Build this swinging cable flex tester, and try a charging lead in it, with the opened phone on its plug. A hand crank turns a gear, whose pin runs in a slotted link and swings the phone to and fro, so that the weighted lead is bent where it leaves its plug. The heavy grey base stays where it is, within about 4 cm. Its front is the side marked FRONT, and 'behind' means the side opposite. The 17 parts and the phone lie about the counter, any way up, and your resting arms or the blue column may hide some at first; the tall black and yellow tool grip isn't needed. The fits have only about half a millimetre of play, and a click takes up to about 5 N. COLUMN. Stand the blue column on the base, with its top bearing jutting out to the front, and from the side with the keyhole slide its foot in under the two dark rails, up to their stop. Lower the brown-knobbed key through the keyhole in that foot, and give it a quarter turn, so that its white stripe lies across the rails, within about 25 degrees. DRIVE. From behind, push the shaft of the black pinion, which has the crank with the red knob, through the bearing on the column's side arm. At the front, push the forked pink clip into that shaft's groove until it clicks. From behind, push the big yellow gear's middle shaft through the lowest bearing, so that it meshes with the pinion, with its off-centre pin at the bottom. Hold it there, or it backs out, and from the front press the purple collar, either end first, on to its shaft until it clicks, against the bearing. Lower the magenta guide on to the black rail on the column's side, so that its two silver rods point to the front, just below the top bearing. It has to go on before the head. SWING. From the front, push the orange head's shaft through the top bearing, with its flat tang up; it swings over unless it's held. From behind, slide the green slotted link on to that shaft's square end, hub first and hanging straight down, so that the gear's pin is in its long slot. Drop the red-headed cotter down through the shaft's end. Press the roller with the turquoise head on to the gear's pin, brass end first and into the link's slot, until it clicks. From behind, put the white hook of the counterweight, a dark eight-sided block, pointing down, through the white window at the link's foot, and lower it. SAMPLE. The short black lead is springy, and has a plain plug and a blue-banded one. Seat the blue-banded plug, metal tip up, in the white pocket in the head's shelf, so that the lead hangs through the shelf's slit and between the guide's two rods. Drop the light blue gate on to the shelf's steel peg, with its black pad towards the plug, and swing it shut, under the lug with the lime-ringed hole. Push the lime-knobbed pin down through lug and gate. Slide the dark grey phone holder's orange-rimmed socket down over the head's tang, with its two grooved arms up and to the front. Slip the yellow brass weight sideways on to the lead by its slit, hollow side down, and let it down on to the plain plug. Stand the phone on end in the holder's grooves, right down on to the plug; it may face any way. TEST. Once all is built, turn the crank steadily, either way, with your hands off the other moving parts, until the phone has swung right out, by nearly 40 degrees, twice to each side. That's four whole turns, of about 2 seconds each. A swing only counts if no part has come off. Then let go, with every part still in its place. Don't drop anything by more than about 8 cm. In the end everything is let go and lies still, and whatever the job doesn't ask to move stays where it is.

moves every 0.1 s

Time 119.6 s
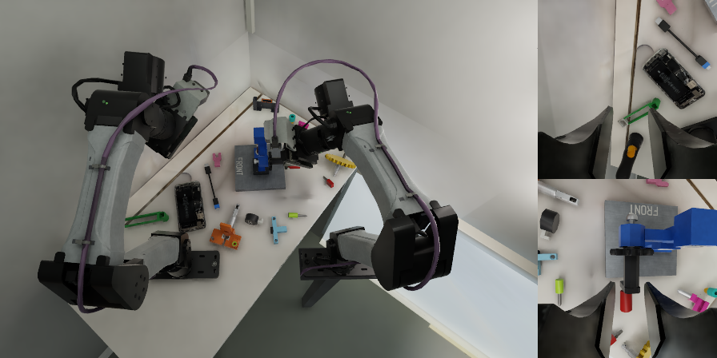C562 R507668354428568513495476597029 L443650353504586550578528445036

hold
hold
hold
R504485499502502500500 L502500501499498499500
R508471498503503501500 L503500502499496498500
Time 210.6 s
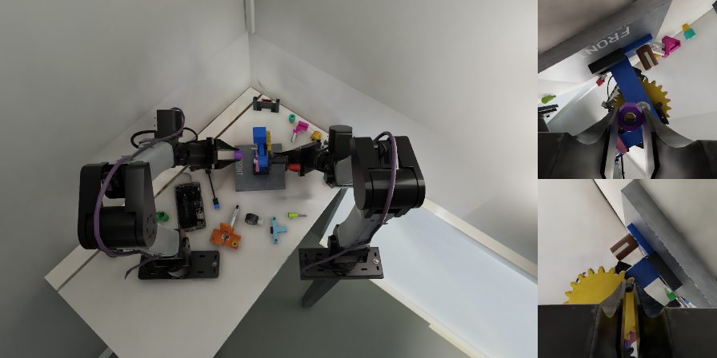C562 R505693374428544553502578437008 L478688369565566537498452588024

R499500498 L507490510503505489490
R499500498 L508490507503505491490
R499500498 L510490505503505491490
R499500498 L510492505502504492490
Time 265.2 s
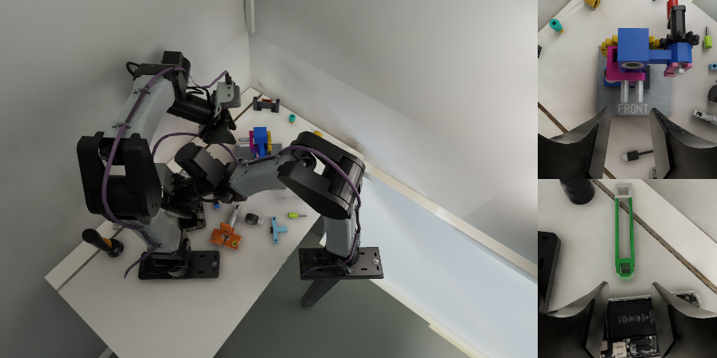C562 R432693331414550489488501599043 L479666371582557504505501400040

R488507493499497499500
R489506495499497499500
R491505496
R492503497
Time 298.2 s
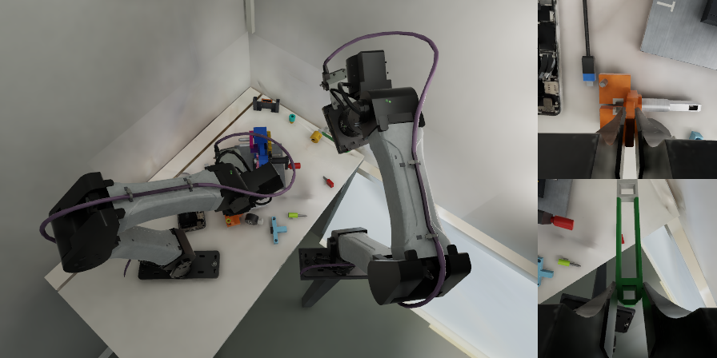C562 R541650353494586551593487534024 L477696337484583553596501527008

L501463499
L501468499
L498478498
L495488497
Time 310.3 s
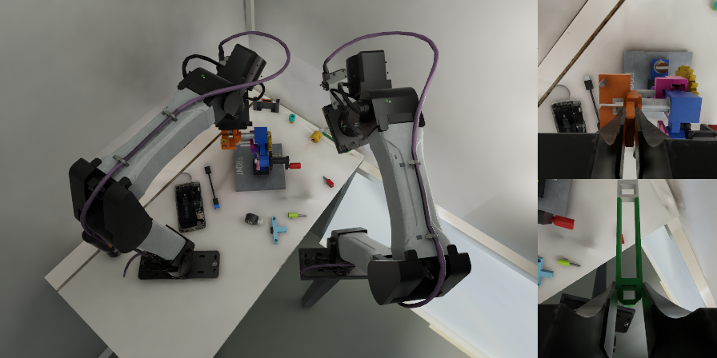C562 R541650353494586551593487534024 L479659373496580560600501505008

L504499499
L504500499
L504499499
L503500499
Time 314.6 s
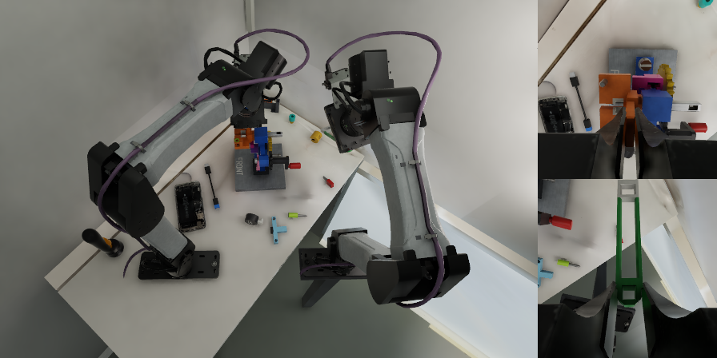C562 R542649354494586551594487532024 L487659374496582557600501506008

R496479499499511515490
R492481499498515517490
R490487497496517518490
R488493496494518518490
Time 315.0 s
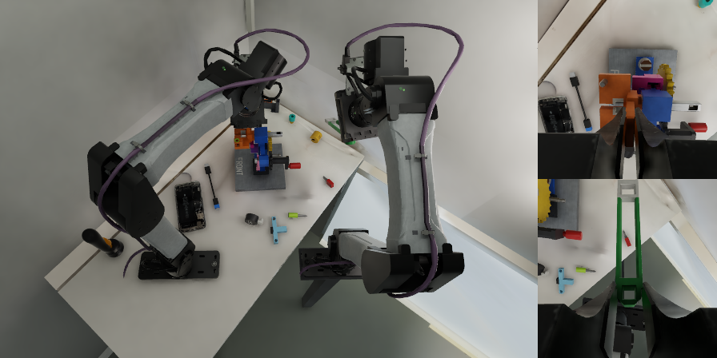C562 R543644355492585552599500516024 L487659374496582557600501506008

R489494497493520519490
R488495498493520518490
R488495499493521518490
R487497499493521517490
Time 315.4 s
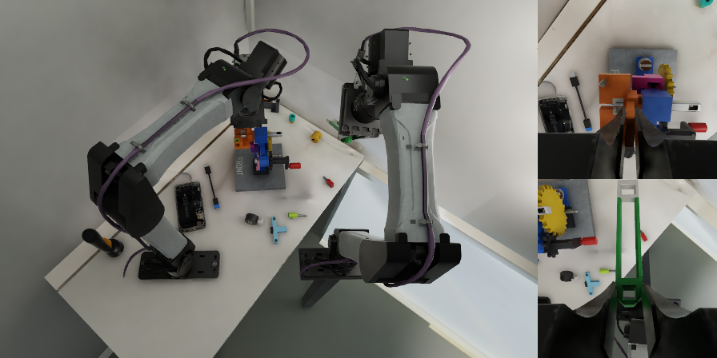C562 R541643355490587548599514495024 L487659374496582557600501506008

R487498500492522517490
R485500501491522516490
R484501502491522516490
R484503502490522515490
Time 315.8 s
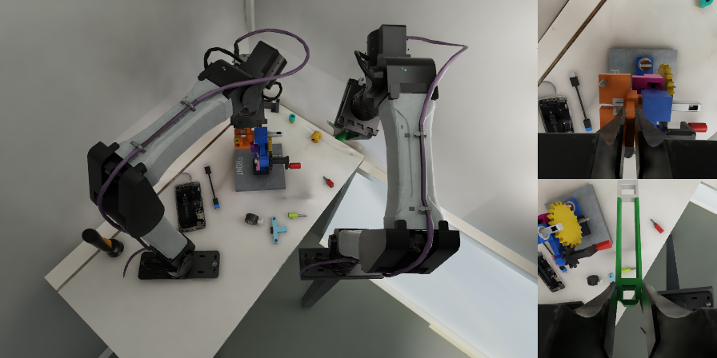C562 R539644356490589544593524472024 L487659374496582557600501506008

R484504502489523515490
R483506503488523514490
R482508504488522513490
R481510504487522513490
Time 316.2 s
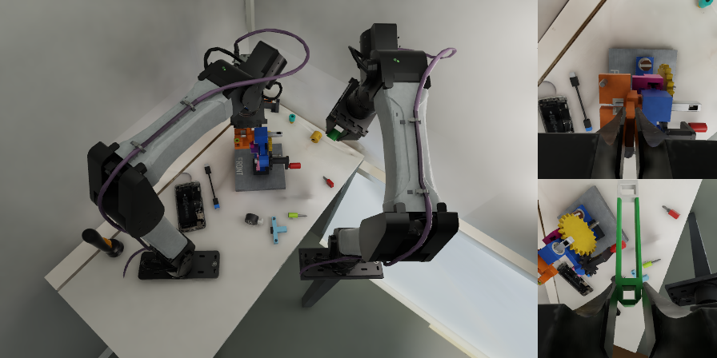C562 R536647358489592536581530450024 L487659374496582557600501506008

R482511505487522512490
R482514505485522512490
R481516505485522511490
R480519505484522511490
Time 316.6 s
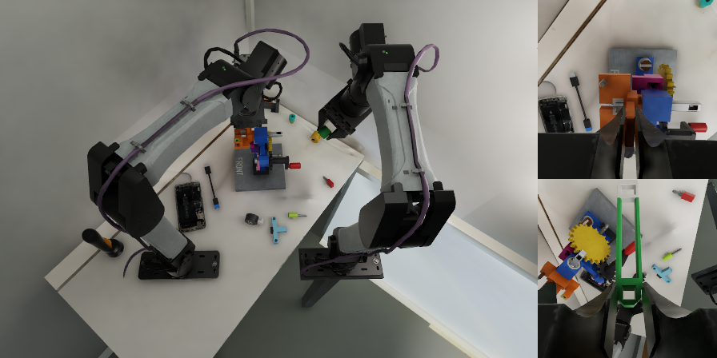C562 R532650362488595529566529431024 L487659374496582557600501506008

R479520505483522511490
R480523506482522512490
R479525507481522512490
R478526507482522512490
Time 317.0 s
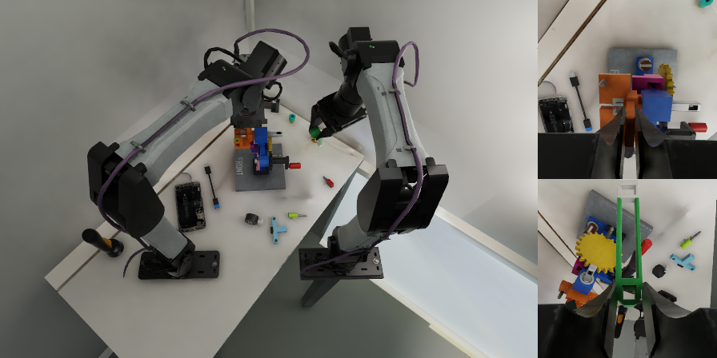C562 R528657365485597517547522415024 L487659374496582557600501506008

R477525508483521512490
R477524509483521513490
R477524510483521514490
R481518506487515512490
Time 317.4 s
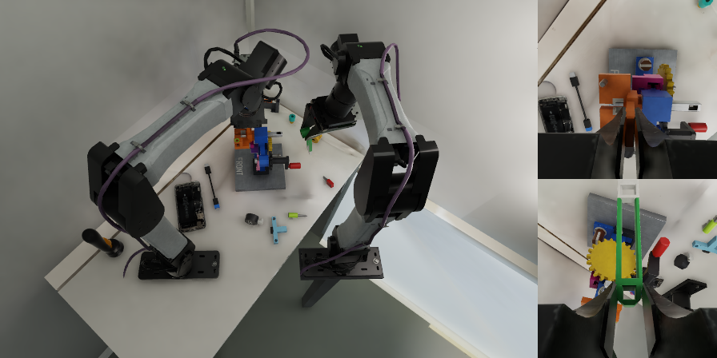C562 R523664369480598508527514405024 L487659374496582557600501506008

R482516505488513511490
R484513504489512511490
R484515504488512511490
R487513500489508510490
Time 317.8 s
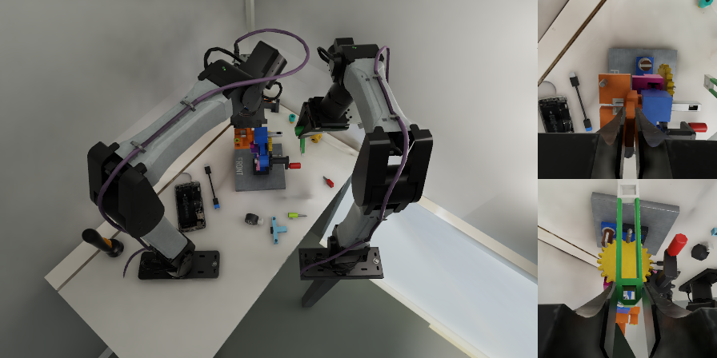C562 R520667372474596505516509402024 L487659374496582557600501506008

R486510498491506509490
R486508497492504508490
R485508497492503507490
R485510496491503507490
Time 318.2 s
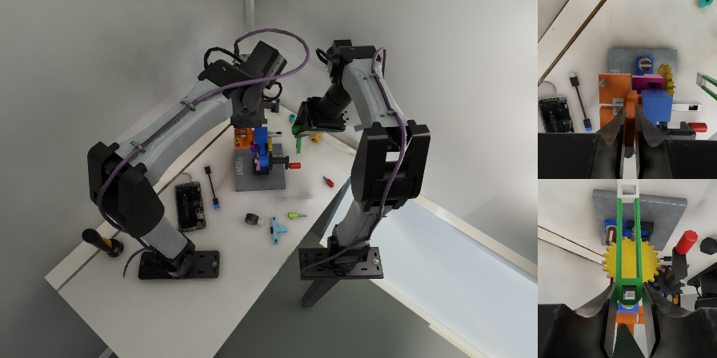C562 R518668374470595504511507401024 L487659374496582557600501506008

R486509495491502507490
R486508494492501506490
R485506493493501506490
R486506492493500505490
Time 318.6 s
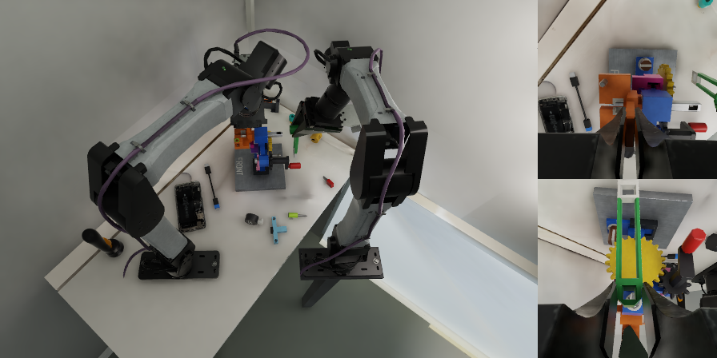C562 R517669375468595503509506401024 L487659374496582557600501506008

R488505491493500504490
R490505491493500504490
R491505491493500504490
R492505491493500504490
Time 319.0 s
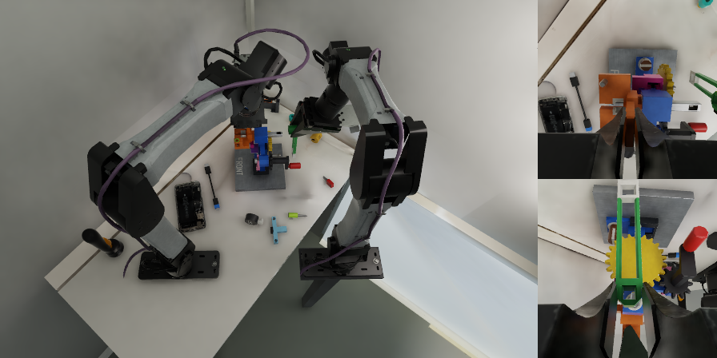C562 R516669375468595503509506401024 L487659374496582557600501506008

R492505491493500504490
R493505491494500503490
R495503492495500502490
R497501494497500501490
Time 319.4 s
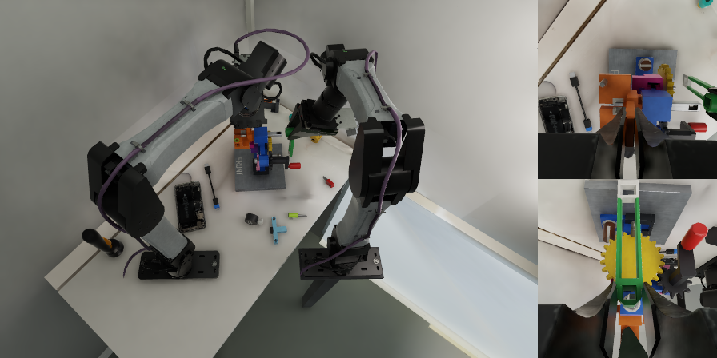C562 R514671374465594499509503400024 L487659374496582557600501506008

R499500495
R500500496
R501500497
R501500498
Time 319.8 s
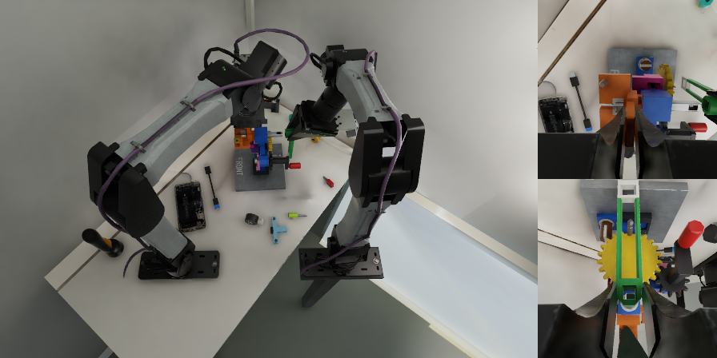C562 R514671373465594498509501400024 L487659374496582557600501506008

hold
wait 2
R498500499500501501490
R495500499501503501490
R495499500
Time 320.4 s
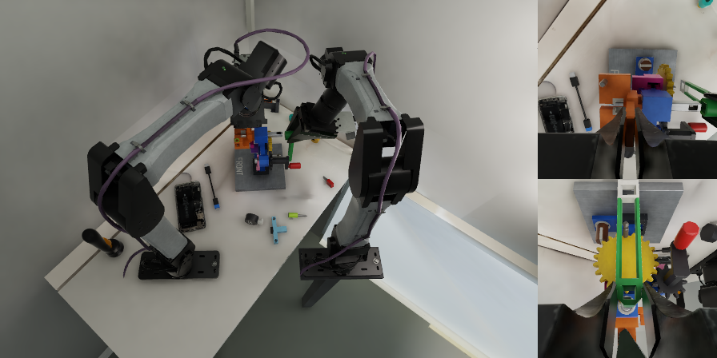C562 R514672371465594495508498400024 L487659374496582557600501506008

R496496502503502501490
R498493506505501501490
R499493506505501501490
R499493506505500501490
R499493506505500501490
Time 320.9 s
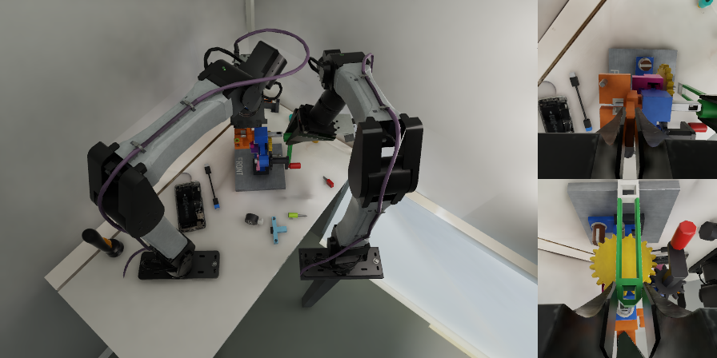C562 R513672371465593494507497400024 L487659374496582557600501506008

R499493506505500501490
R499493505505500501490
R499494504504500500490
R500495503503500500490
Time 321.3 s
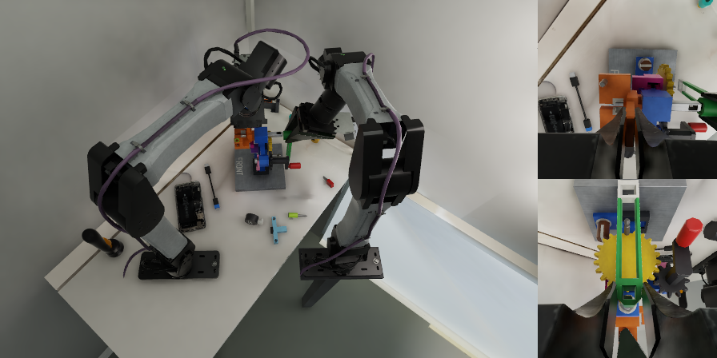C562 R513671372464593498507500400024 L487659374496582557600501506008

R500497502
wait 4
R500498501
R500498501
hold
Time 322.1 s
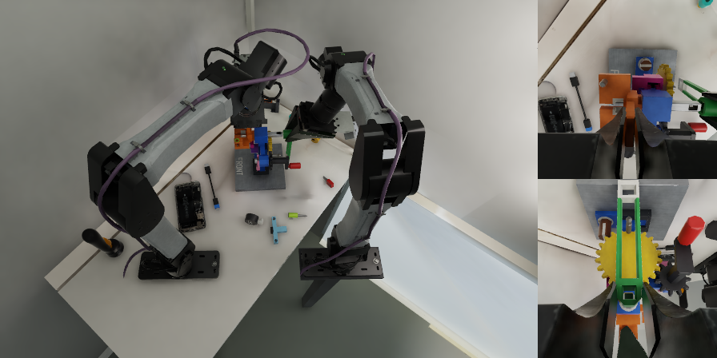C562 R513671372464593499507501400024 L487659374496582557600501506008

hold
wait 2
R498500500
R496500500
R495500499
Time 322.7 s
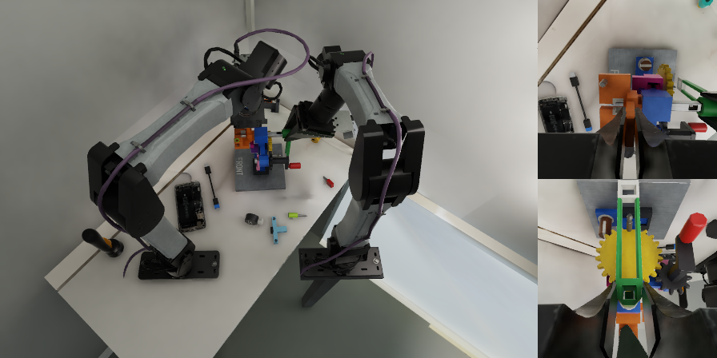C562 R512670372464593499507501400024 L487659374496582557600501506008

R496501500
R496500500
R494500500500500501490
R495500500
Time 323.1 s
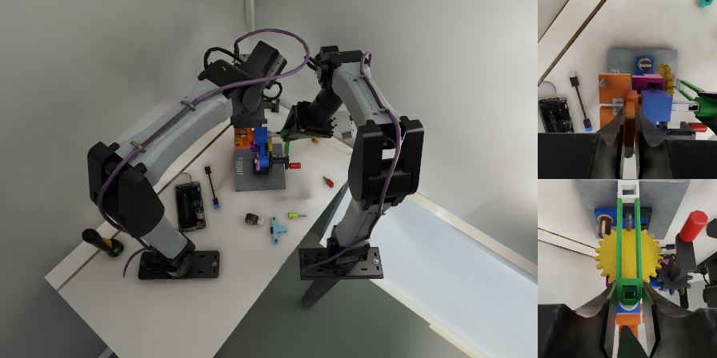C562 R511670372465594499507501400024 L487659374496582557600501506008

R496499500
R498500500
R498499500
R498500500
R498500500
R498500500
R498500500
R498500500
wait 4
R497500500
R495500500
R492500499
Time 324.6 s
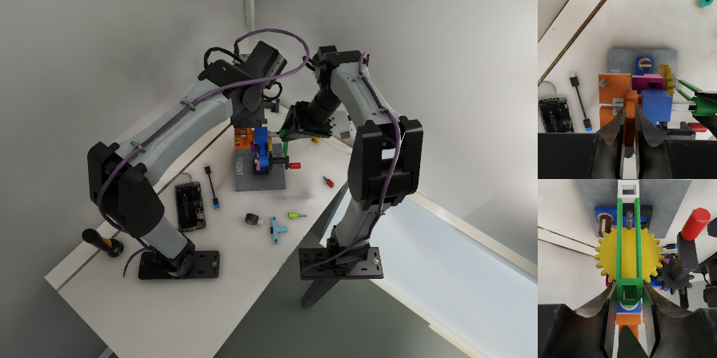C562 R510670372464593499507501400024 L487659374496582557600501506008

R489499499
R487499499
R487499499
R491500499
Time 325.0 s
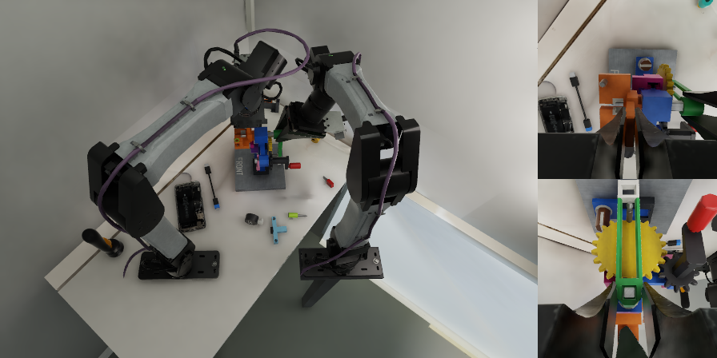C562 R506670372464593499507501400024 L487659374496582557600501506008

R492499500
R492499500
R493499500
R493499500500500501490
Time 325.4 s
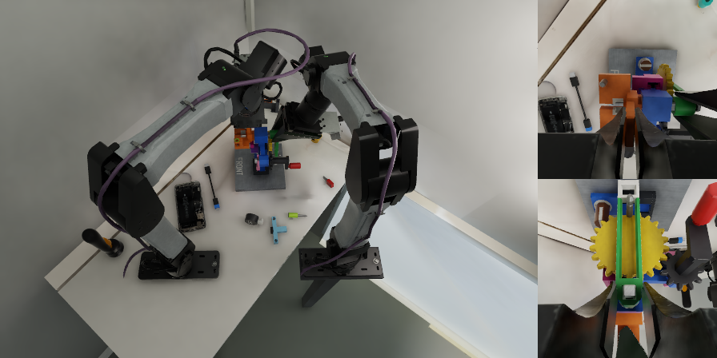C562 R504670372464593499507501400024 L487659374496582557600501506008

R493499500
R493499500
R493499499
R495499499
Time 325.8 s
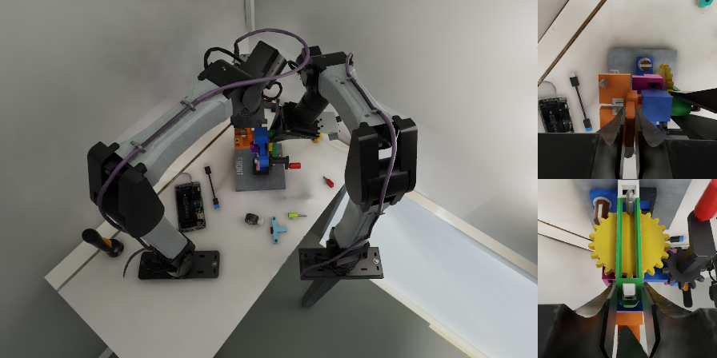C562 R503670371464593499506501400024 L487659374496582557600501506008

R497499500
R497499499
R497499499
R497499499
R497499499
R498499499
R498499499
R498499499
R498499500
R498499500
R498499500
R498499500
R501501500500500500514
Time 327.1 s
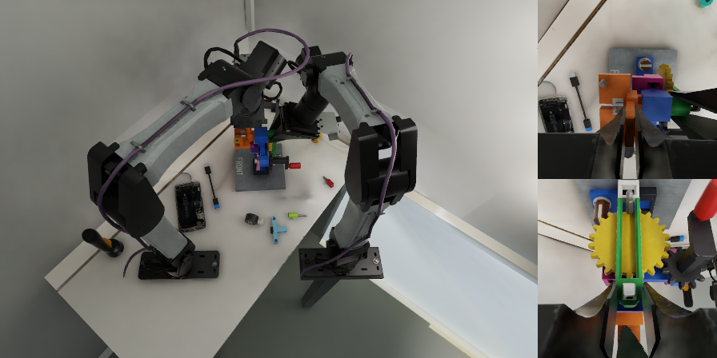C562 R502670371463593499506501400025 L487659374496582557600501506008

R503502501500501500514
R504503501500501499511
R506503503
R506503503
R506503503
R506503503
R506503503
R506503503
R505503503
R505503503
R505503502
R504503502
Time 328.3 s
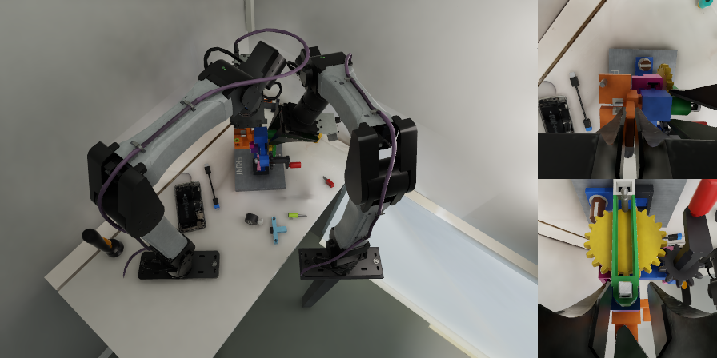C562 R502670371463593498506500400036 L487659374496582557600501506008

R503503501
R503503500
R505504496497500498500
R505504496497500498500
R505504496497500498500
R510497496497500497500
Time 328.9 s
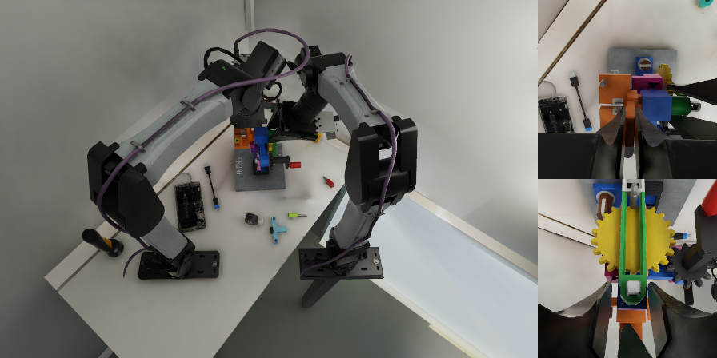C562 R501670372462592500506503400036 L487659374496582557600501506008

R514490495497500497500 L501500501
R521478496498500497500 L501500501500500500514
R523469498 L501500501500500500514
R519473498500498498500 L500501500500500500512
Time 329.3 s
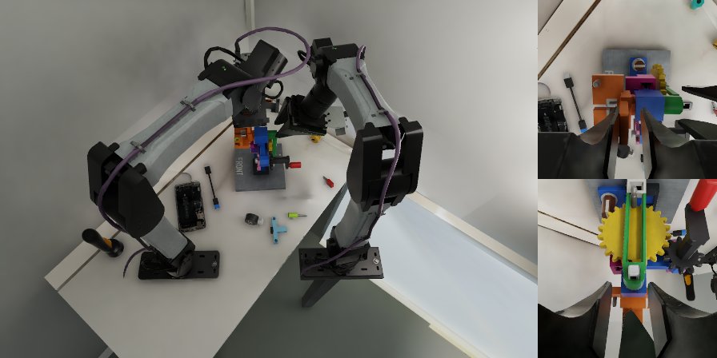C562 R507664373462593501503503400036 L488658374499582558600498505021

R511485495498497498500 L494495496500499503500
R505495492497497498500 L493488493499499503500
R502498494497497498500 L493488493499499503500
R502498497499498498500 L493486492499499504500
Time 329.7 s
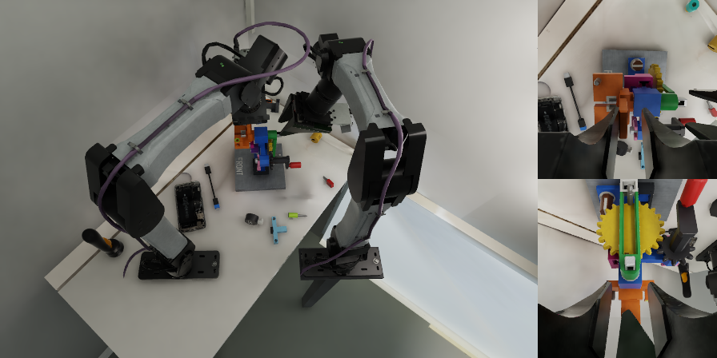C562 R509662372462593499505501400036 L489655374499581558600497506022

R502498499 L493489490499500505500
R502498499 L493489490499500505500
R502498500 L493492491498500505500
L492493492498500504500
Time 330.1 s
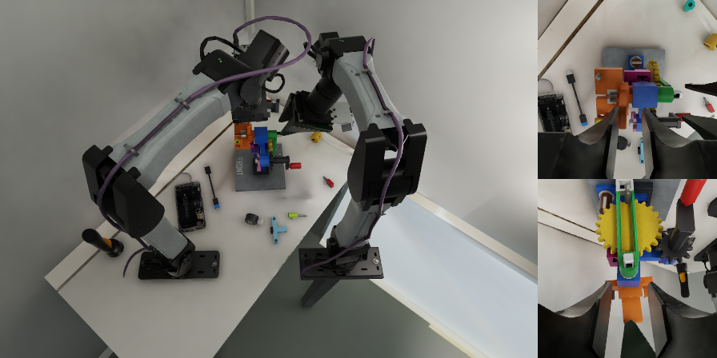C562 R509661372463593500506502400036 L489651372499581559600496506023

L492494492498500505500
R500502500 L492495491498500505500
R500503501 L489498490497500507500
R500502501 L478507491495498511500
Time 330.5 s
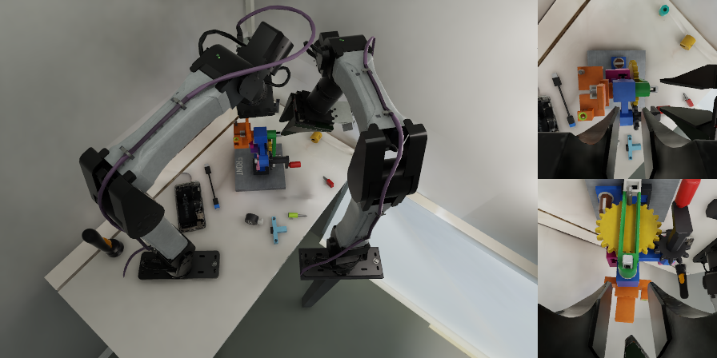C562 R509661372464593499506502400036 L494645372508578561599488503022

R499502501 L474512492494497513500
L473515492494497514500
L472515492494497514500
L472516492494497515500
L472516492494497515500
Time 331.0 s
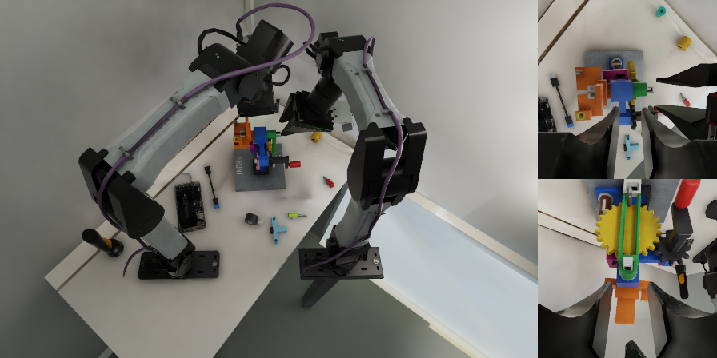C562 R509661372464593499506501400036 L494644372508578562599488502022

L472515492494497514500
L474514492495497513500
L477512493495498512500
L482511493496499510500
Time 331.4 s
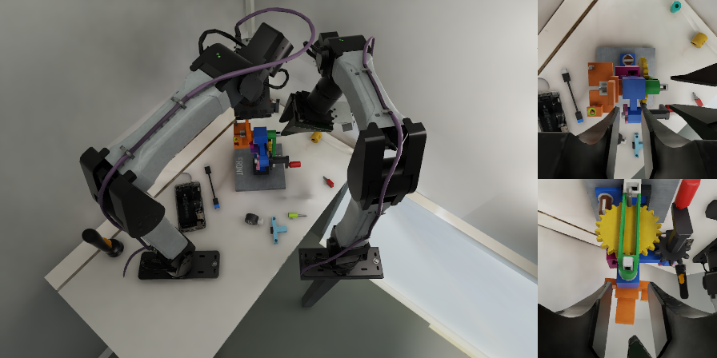C562 R509661372464593499506501400036 L491646371502580560600495504022

L487509495496499507500
L492507496497499504500
L496503499
hold
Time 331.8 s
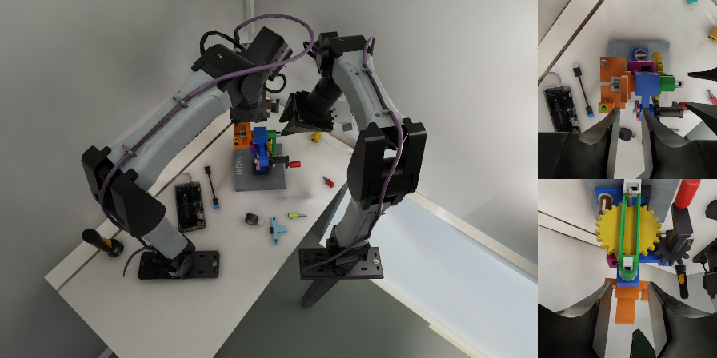C562 R509661372464593499506501400036 L488648369497582557600500505022

hold
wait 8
R502497498502497499500
R505495495504495498500
R509490490509490495500
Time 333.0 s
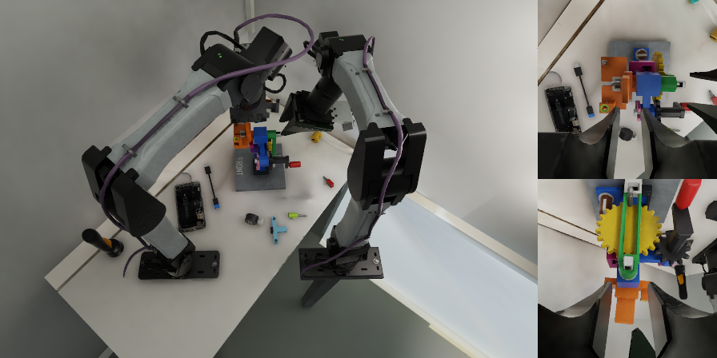C562 R510661372465594499508502400036 L488648369497582557600500505022

R513485485513485493500
R516480481517482491500
R518477477518479490500
R518480476517478488491
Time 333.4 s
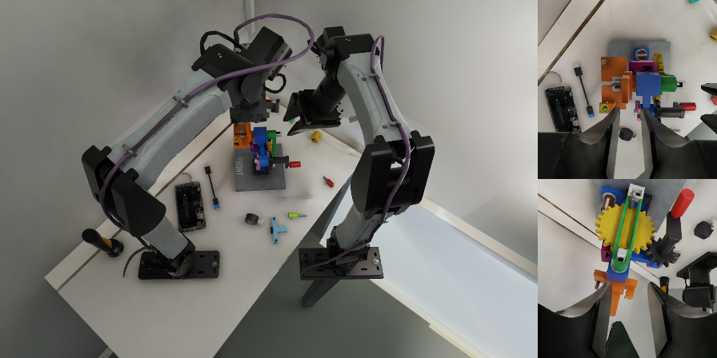C562 R513657369470595508524516404035 L488648369497582557600500505022

R518485476515477487491
R518490478514476486494
R518492480513475486500
R518495482511475486500
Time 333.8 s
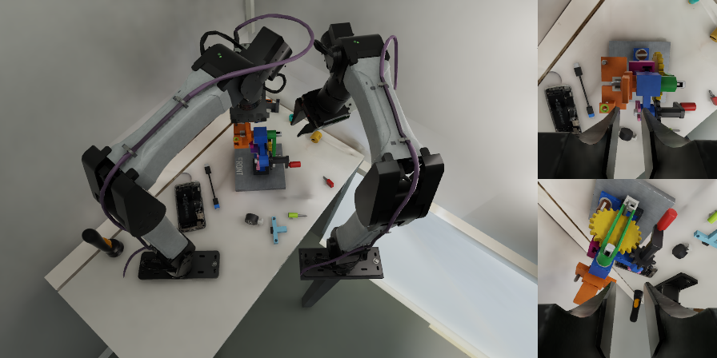C562 R518654365477596516545525414028 L488648369497582557600500505022

R517499483510474486500
R515503484508473486500
R515506485507472486500
R515511487505472487500
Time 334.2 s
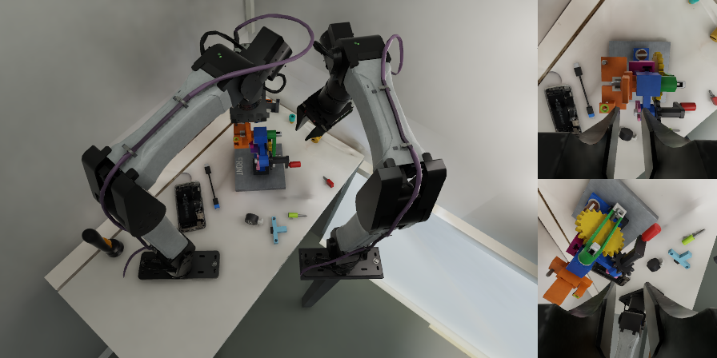C562 R521654363483597518567525430028 L488648369497582557600500505022

R515515489503472487500
R514518491502471488500
R514521494501470489500
R513526497500470490500
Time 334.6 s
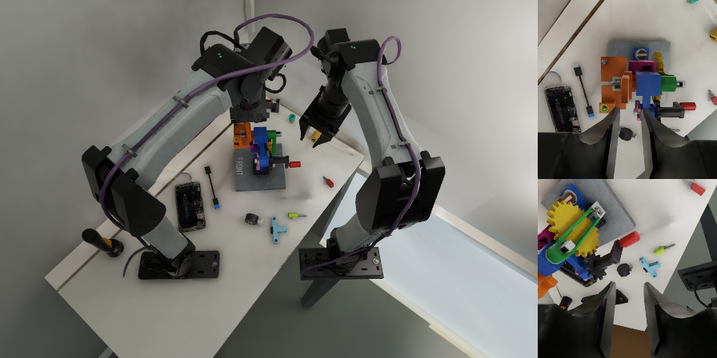C562 R524658360487598515584519450028 L488648369497582557600500505022

R513530500499470490500
R514533502498470491500
R515534504498470492500
R515534504498470493500
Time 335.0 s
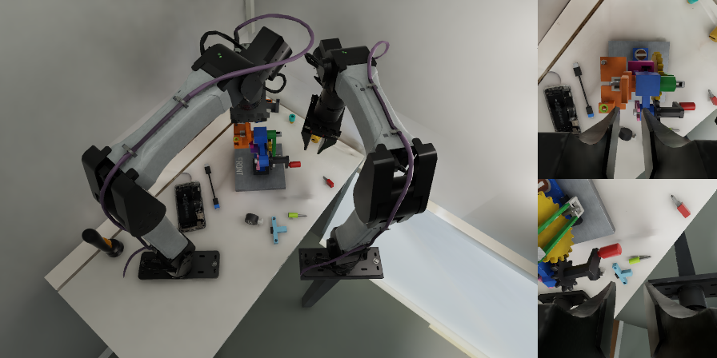C562 R527667361490599509596512474028 L488648369497582557600500505022

R515535504498470494500
R515536504498470494500
R516536504498470495500
R517536504498470495500
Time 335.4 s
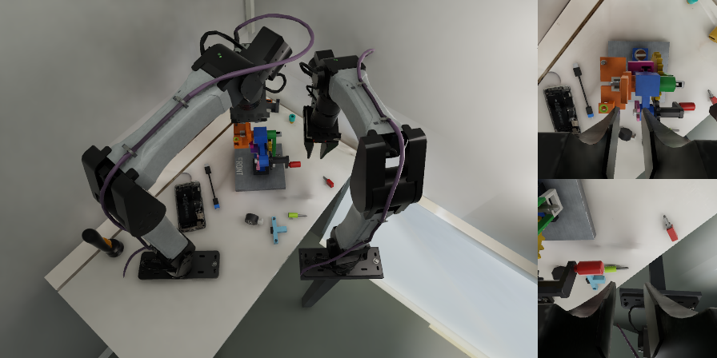C562 R529677362492600503600508501028 L488648370497582557600500505022

R518536503498470495500
R520536503499470495500
R520534502499472495500
R517527502500477496500
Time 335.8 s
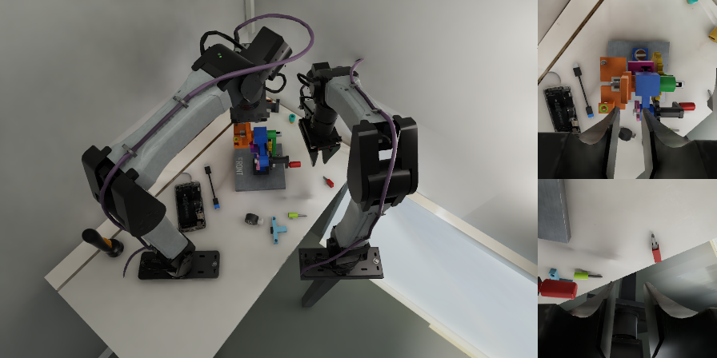C562 R533686363495600499596505527028 L488648370497582557600500505022

R515523502501480497500
R514521501501483497500
R514520499500485497500
R513518499499487496500
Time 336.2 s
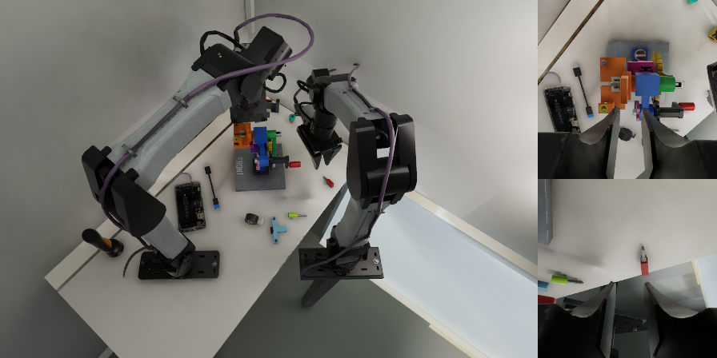C562 R535691364496600499591504542028 L488648370497582557600500505022

R512516498499489497500
R511515498499490497500
R511515496499491497500
R511515496499491497500
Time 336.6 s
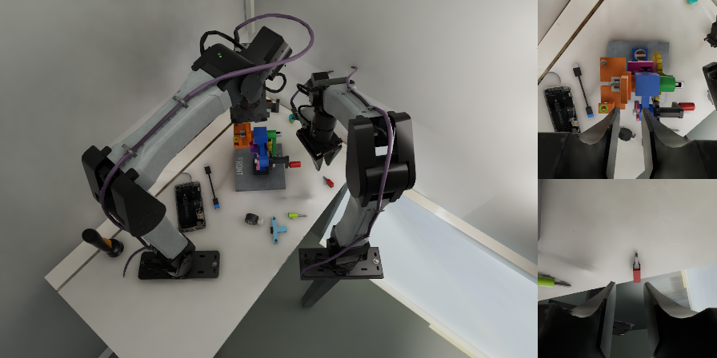C562 R536694365497600499587503550028 L488648370497582557600500505022

R511513495499493497500
R509510496499495497500
R508508496499497497500
R507507495498498498500
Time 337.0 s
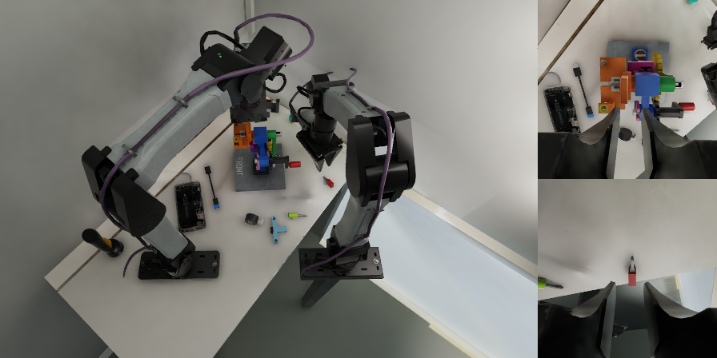C562 R537695365498600500585502553028 L488648370497582557600500505022

R507507494498498498500
R507507493498498498500
R506505494
R504503497
